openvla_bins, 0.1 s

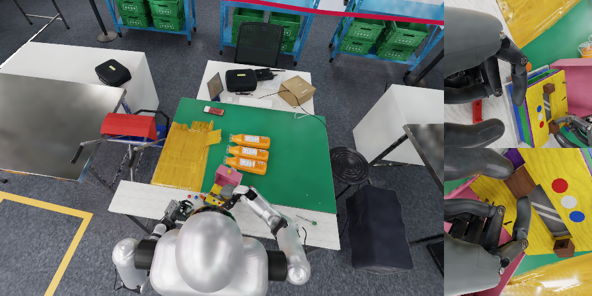R 18 307 1321, -18 57 80, -87 -48 14, 20, tips 20 107 113, 9 129 138, -4 97 79, -24 102 82, -45 98 76. L -164 331 1236, 98 -9 20, 16 92 -36, 19, tips 4 -108 113, -4 -126 140, -11 -95 78, -31 -98 78, -52 -94 71. Camera 1341, 3 -54 -84

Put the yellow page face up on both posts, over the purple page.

128 128 128 128 128 128 0 128 128 128 128 128 128 128 128 128 128 128 128 128 128 128 128 128 128 128 128 128 50 128 128 128 128 128 128 128 128 128 128 128 128 128 128 128
